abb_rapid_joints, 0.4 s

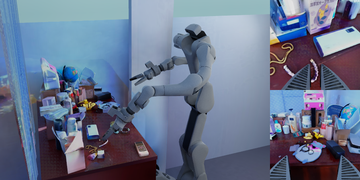R joints -143 5 8 -166 4 -24 6, 356 -263 167, 93 -1 -37, -2 -100 -1, 118. L joints 22 47 48 -72 -48 48 -18, 730 269 20, 57 -29 -77, -46 -89 0, 24. Camera 1048 1688 853, -32 -88 -34, -94 34 0
T_ROB_R: MoveAbsJ [-142.8,4.9,7.7,-165.8,4.3,-24.4,6.0], vmax, fine, tool0;
T_ROB_R: g_MoveTo 118.5;
T_ROB_L: MoveAbsJ [21.8,47.0,48.3,-72.1,-47.7,47.7,-18.2], vmax, fine, tool0;
T_ROB_L: g_MoveTo 23.6;

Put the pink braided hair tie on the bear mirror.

T_ROB_L: MoveAbsJ [21.9,46.8,48.3,-71.9,-47.6,47.6,-18.3], vmax, fine, tool0;
T_ROB_L: g_MoveTo 24.5;
